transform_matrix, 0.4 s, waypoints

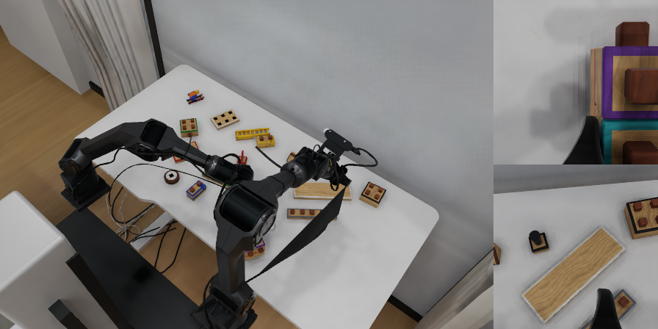R 437 -278 265, 66 3 -75, -3 -100 -6, 47. L 208 -175 63, -13 -23 -97, -88 47 1, 63. Camera -242 -561 1182, 46 40 -79, 66 -75 0
right matrix: 0.753 -0.031 0.657 0.437 -0.065 -0.998 0.028 -0.278 0.655 -0.064 -0.753 0.265; gripper: 0.047
left matrix: -0.448 -0.885 -0.127 0.208 -0.855 0.466 -0.229 -0.175 0.262 0.006 -0.965 0.063; gripper: 0.063

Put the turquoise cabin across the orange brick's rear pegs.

right matrix: 0.755 -0.038 0.654 0.436 -0.069 -0.997 0.023 -0.278 0.652 -0.062 -0.756 0.264; gripper: 0.046
left matrix: -0.455 -0.881 -0.128 0.208 -0.851 0.473 -0.228 -0.175 0.261 0.005 -0.965 0.053; gripper: 0.023
